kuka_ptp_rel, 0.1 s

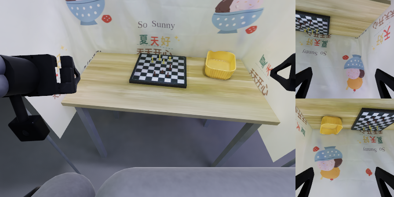R joints 51 71 127 -140 5 -68 -68, 323 -264 355, 80 -2 -59, 3 100 1, 89. L joints 52 70 126 -141 6 -67 -68, 322 263 343, 78 0 -62, -4 100 -4, 89. Torso joints 560. Base. Camera 61 60 542, 70 0 -71, 0 -100 0

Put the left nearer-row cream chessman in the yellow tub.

SET_base({forward 4.8, left -0.8, turn_left 0.24})
